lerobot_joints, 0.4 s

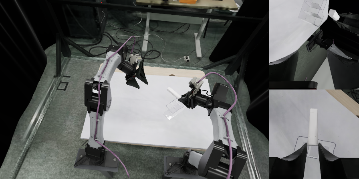R joints -16 70 49 -29 -59 -44, 305 -182 179, 56 73 -39, 78 -62 -2, 25. L joints -9 121 117 -81 53 -5, 355 33 209, -8 -79 -60, -8 -60 80, 64. Camera -156 45 911, 56 3 -83, 8 -100 2
{"right_j1.pos": -16.3, "right_j2.pos": 69.7, "right_j3.pos": 49.3, "right_j4.pos": -28.9, "right_j5.pos": -59.0, "right_j6.pos": -43.8, "right_grip.pos": 28, "left_j1.pos": -9.3, "left_j2.pos": 120.7, "left_j3.pos": 116.6, "left_j4.pos": -81.4, "left_j5.pos": 52.8, "left_j6.pos": -4.6, "left_grip.pos": 74}

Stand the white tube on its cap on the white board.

{"right_j1.pos": -9.4, "right_j2.pos": 63.1, "right_j3.pos": 31.2, "right_j4.pos": 8.2, "right_j5.pos": -65.5, "right_j6.pos": -13.9, "right_grip.pos": 12, "left_j1.pos": -10.1, "left_j2.pos": 125.5, "left_j3.pos": 120.2, "left_j4.pos": -84.8, "left_j5.pos": 63.2, "left_j6.pos": 1.1, "left_grip.pos": 74}
